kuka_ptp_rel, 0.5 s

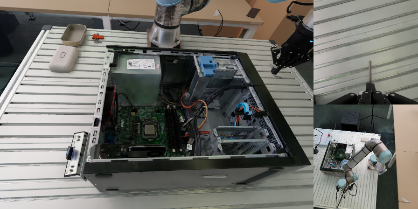R joints 127 -84 121 -127 -89 52, -382 286 96, 0 0 -100, -97 26 0, 3. Camera 129 734 483, -12 -59 -80, -99 6 10

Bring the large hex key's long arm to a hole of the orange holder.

PTP_REL {A1 -5.53, A2 -12.90, A3 -0.77, A4 13.88, A5 -0.06, A6 -12.22}
GRIP(0.0)
